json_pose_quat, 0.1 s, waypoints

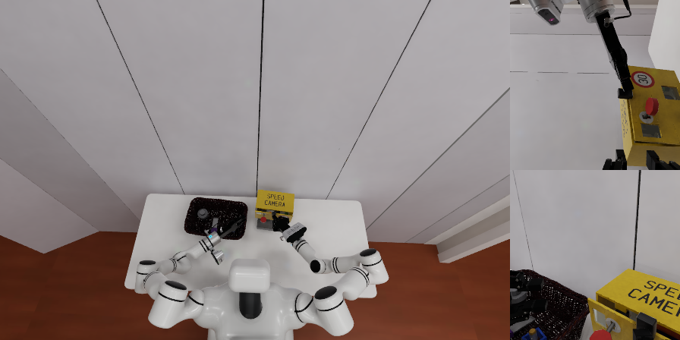R 415 -94 176, 76 53 -38, 57 -82 -1, 0. L 396 56 184, 64 -77 0, -1 0 -100, 29. Camera -96 -8 1435, 52 1 -85, 4 -100 1
{"right": {"position": [0.415, -0.094, 0.176], "rotation": [0.170, -0.793, -0.247, -0.531], "gripper": 0.000}, "left": {"position": [0.396, 0.056, 0.184], "rotation": [0.237, -0.240, 0.667, -0.664], "gripper": 0.029}}

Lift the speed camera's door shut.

{"right": {"position": [0.425, -0.096, 0.177], "rotation": [0.168, -0.794, -0.245, -0.531]}, "left": {"rotation": [0.237, -0.240, 0.666, -0.665], "gripper": 0.028}}
